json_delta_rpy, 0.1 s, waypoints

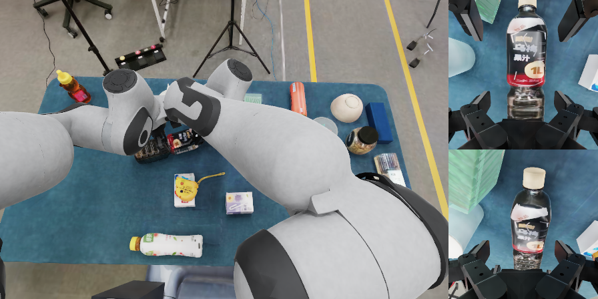R 586 81 111, -5 48 -88, -91 -38 -15, 85. L 556 157 102, 7 -4 -100, -92 -38 -5, 85. Camera 230 -57 839, 37 1 -93, 6 -100 1

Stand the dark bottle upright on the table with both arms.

{"right": {"position": {"x": 0.3, "y": 2.2, "z": -48.8}, "rotation": {"roll": -0.4, "pitch": -0.2, "yaw": -0.1}}, "left": {"position": {"x": 3.0, "y": -2.1, "z": -47.8}, "rotation": {"roll": -0.1, "pitch": -0.2, "yaw": -0.1}}}
